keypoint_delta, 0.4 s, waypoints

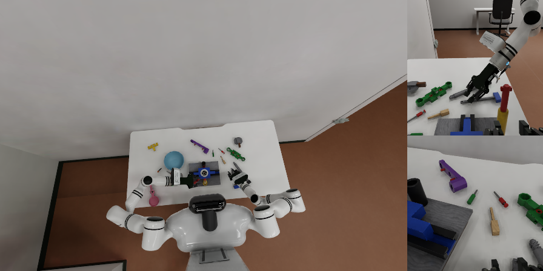R 193 1350 229, -34 70 62, 88 0 48, 30. L -49 1197 145, 86 50 7, 7 0 -100, 30. Camera 1396, -1 93 36, 100 1 0

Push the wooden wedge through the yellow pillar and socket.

R467514556495500497503500502 L500500500501500496500500505
